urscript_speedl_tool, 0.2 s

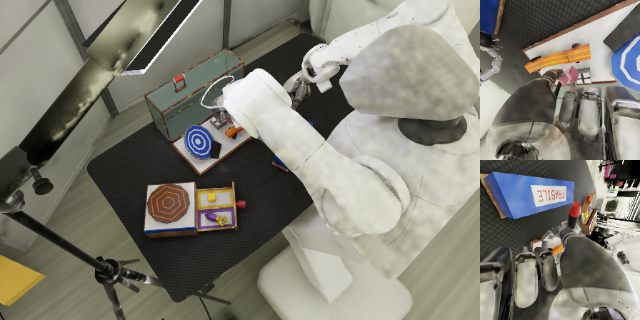R 174 947 774, -15 69 -70, 39 -61 -69, 20, tips -38 -84 196, -37 -111 198, -18 -77 99, 1 -78 93, 19 -85 82. L -31 948 756, 15 99 0, -89 14 43, 24, tips -45 82 195, -45 114 197, -21 74 101, -1 77 95, 18 83 84. Camera 1043, 0 86 52, 100 0 0

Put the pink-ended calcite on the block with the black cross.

speedl(in_tool([0.000, 0.000, 0.000, 0.00, 0.00, 0.00]), a=5) # right
rq_move(255) # right
set_thumb([0.000, 0.000, 0.000]) # right
set_index([0.000, 0.000, 0.000]) # right
set_middle([0.000, 0.000, 0.000]) # right
set_ring([0.000, 0.000, 0.000]) # right
set_little([0.000, 0.000, 0.000]) # right
speedl(in_tool([-0.146, 0.000, 0.027, 0.04, -0.04, 0.64]), a=5) # left
rq_move(255) # left
set_thumb([0.000, 0.000, 0.000]) # left
set_index([0.000, 0.000, 0.000]) # left
set_middle([0.000, 0.000, 0.000]) # left
set_ring([0.000, 0.000, 0.000]) # left
set_little([0.000, 0.000, 0.000]) # left
